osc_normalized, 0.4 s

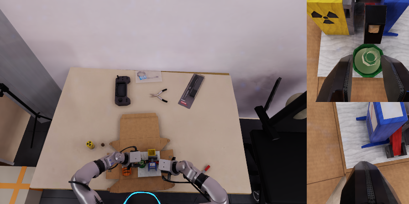R 242 -77 49, 0 61 -80, 100 -5 -3, 0. L 279 42 44, 7 -68 -73, -99 -11 1, 30. Camera 67 -23 1098, 48 1 -87, 5 -100 2

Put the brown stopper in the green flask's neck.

[0.128, -0.096, 0.234, 0.303, 0.171, -0.016, 0.12, -0.013, -0.003, 0.002, -0.004, 0.002, 0.004, 0.20]
